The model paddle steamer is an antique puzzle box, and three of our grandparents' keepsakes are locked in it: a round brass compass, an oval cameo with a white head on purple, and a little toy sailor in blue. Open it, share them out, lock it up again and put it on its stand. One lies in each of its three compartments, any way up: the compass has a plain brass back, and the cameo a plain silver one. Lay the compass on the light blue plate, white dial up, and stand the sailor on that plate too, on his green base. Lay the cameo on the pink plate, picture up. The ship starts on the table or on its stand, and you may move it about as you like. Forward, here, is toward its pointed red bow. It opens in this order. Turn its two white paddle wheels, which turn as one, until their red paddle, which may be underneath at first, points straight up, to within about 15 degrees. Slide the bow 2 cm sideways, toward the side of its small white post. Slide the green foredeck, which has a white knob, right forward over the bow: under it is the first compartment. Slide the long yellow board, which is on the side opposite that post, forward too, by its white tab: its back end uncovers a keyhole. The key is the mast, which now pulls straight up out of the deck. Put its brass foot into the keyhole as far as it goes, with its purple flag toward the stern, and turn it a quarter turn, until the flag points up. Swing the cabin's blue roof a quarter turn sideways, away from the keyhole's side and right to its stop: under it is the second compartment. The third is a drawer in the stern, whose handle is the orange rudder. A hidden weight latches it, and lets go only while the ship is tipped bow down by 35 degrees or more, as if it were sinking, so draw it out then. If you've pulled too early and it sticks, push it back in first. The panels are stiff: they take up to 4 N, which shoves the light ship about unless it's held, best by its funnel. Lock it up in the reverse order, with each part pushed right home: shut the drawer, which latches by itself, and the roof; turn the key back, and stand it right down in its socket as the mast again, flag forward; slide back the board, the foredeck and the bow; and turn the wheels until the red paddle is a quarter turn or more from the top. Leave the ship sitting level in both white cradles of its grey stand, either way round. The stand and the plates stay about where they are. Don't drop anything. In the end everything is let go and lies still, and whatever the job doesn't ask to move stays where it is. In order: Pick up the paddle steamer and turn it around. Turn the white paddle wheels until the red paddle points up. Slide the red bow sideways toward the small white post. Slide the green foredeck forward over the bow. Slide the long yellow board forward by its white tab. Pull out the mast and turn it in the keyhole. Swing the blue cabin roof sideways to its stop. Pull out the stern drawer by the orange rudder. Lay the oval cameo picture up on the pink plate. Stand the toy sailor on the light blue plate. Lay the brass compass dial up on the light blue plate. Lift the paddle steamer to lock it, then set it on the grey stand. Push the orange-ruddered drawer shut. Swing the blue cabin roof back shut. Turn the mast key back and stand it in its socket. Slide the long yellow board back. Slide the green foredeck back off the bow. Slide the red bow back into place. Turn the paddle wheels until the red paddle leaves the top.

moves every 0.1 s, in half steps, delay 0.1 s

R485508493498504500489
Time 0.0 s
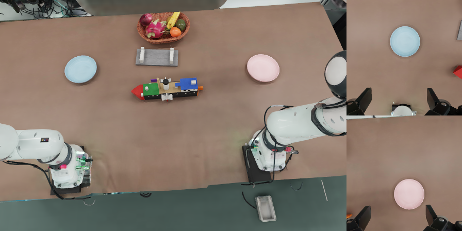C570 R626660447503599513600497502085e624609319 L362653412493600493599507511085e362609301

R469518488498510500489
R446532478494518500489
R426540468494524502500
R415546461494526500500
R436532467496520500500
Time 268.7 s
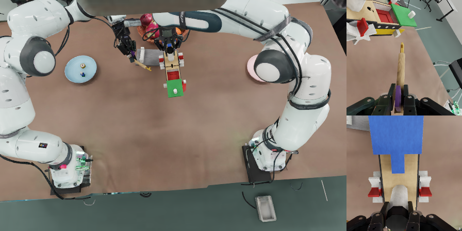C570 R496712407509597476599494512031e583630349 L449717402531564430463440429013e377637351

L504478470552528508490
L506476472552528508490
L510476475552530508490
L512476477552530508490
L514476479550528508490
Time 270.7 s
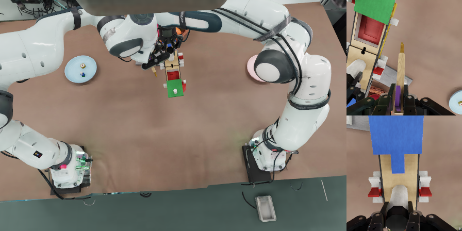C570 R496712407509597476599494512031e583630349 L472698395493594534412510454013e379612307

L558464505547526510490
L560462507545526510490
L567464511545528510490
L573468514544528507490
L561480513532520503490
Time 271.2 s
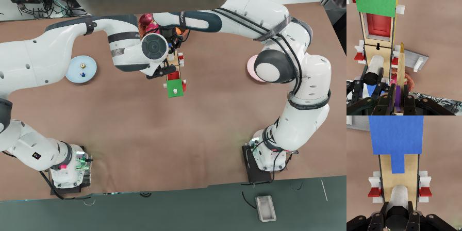C570 R496712407509597476599494512031e583630349 L481692397494579561403510476013e381612305

L559496515522514500490
L555504520516510499490
L554506524514508497490
L556504523512506497490
L557500521510504495490
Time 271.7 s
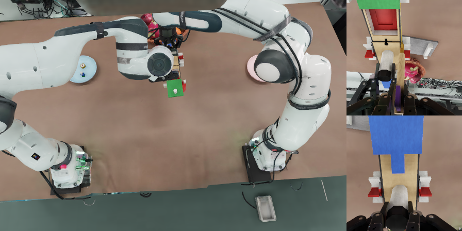C570 R496712407509597476599494512031e583630349 L486693399496572569401508487013e383613307

L555498518508502495490
L551498516509500493490
L547498518507500492490
L543500517505498492490
L539498515505498492490
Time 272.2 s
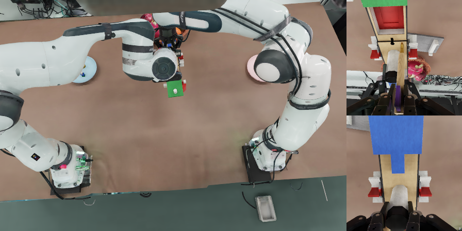C570 R496712407509597476599494512031e583630349 L490694400498570571401507490013e385614309

L535496513505496492490
L533494511505496492490
L529492508505496492490
L527490508505496492490
L525490508505496492490
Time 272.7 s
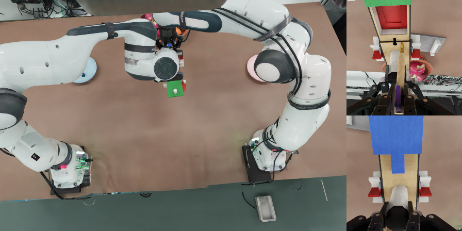C570 R496712407509597476599494512031e583630349 L492695401498570571401507491013e387615311

L525490508505496492490
L524494506502496494490
L516498503
L508500503
hold
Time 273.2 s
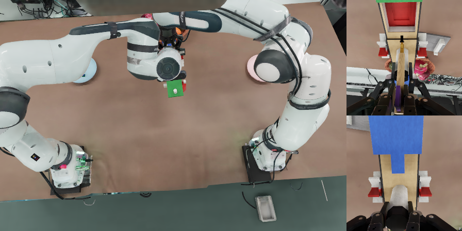C570 R496712407509597476599494512031e583630349 L495694402499569572401510489013e388616312

hold
L496498500
L496498498
L496498498
L496498498
L496498500
L496498500
L496498500
L496498500
L496498500
L496498500
L496498500
L496498500
L496498500
L496498500
L494500498498500500490
L494504498496500502490
L494506496
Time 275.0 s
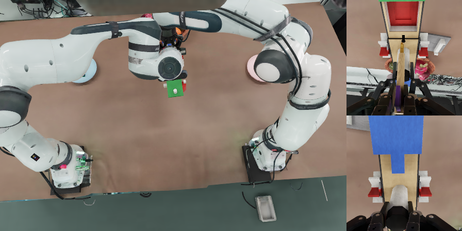C570 R496712407509597476599494512031e583630350 L495694402499569573401510489013e388616313

L496506496
L496508494
L498506494
L498506494
L498506494
L498506494
L498504496
L498502498
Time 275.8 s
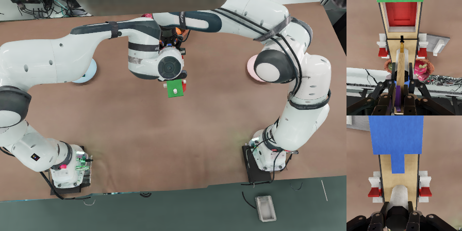C570 R496712407509597476599494512031e583630350 L495694402498570572401510488013e388616313

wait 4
L502500498
L502502498
L502504498
hold
L502506500
L502508500
L502512500
L504518500
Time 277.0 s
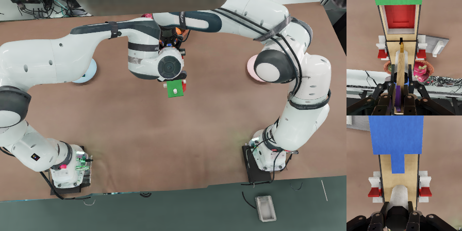C570 R496712407509597476599494512031e583630350 L494695401498570571401509489013e388616313

L504522502
L506524502
L508528505
L508532505
R500494502 L510534505
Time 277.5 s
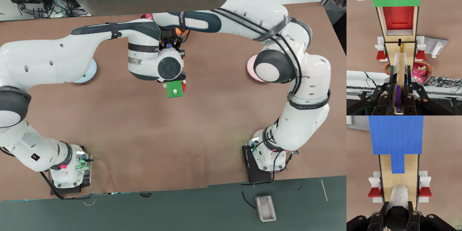C570 R496712406509597476599494512031e583631350 L494696401498571571401508489013e388616313

R500494502 L510532505
R502494502 L510532505
R502492502 L509532507
R502492502 L510532505
R500494502 L510532505
R500494500 L510532505
R500494500 L510532505
R500494500 L510532505
